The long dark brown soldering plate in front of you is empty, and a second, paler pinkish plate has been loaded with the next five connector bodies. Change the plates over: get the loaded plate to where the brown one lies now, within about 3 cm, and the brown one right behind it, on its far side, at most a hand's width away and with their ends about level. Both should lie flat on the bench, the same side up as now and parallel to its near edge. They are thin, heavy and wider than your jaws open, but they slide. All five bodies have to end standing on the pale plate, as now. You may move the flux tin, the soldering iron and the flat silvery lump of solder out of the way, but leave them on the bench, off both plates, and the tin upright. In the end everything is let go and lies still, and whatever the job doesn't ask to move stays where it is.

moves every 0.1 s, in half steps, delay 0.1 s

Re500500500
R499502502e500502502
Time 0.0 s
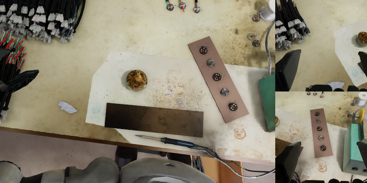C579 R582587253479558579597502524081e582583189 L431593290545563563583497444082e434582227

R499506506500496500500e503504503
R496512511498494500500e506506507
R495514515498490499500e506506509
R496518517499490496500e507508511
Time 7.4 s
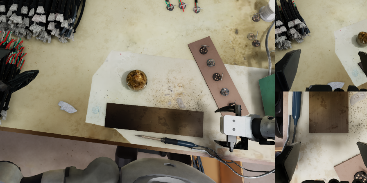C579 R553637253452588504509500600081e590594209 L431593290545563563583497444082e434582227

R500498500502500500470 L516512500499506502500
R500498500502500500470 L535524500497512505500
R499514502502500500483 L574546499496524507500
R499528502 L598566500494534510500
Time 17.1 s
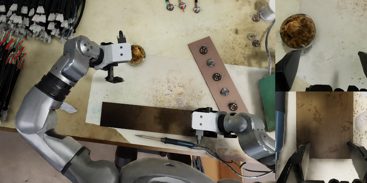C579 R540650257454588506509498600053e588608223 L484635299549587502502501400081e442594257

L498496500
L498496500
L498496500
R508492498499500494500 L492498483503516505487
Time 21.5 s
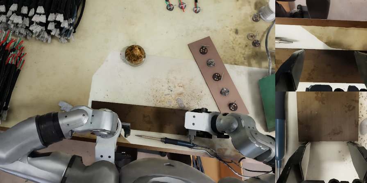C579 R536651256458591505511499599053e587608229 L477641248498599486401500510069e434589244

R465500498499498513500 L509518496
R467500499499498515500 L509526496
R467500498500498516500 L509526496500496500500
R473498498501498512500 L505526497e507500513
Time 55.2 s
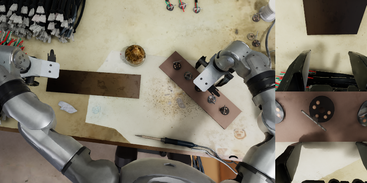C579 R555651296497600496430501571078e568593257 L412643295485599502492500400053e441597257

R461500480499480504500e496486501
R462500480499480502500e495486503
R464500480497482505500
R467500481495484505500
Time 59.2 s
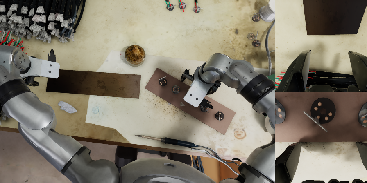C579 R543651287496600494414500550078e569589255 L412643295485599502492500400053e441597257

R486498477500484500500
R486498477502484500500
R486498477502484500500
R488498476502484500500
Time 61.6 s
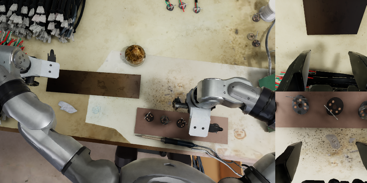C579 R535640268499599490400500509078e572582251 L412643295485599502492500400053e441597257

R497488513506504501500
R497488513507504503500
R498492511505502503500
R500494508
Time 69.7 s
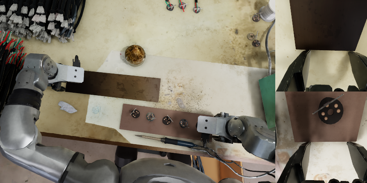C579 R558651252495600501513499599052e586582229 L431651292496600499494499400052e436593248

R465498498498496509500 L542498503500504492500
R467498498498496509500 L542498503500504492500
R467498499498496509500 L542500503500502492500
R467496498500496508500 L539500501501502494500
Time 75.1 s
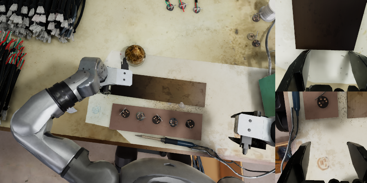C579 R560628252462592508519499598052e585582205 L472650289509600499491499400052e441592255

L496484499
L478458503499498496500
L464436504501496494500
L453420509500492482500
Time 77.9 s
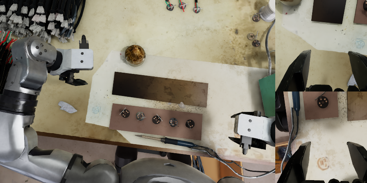C579 R560628252462592508519499598052e585582205 L458625291537593499498499400052e436587245

done
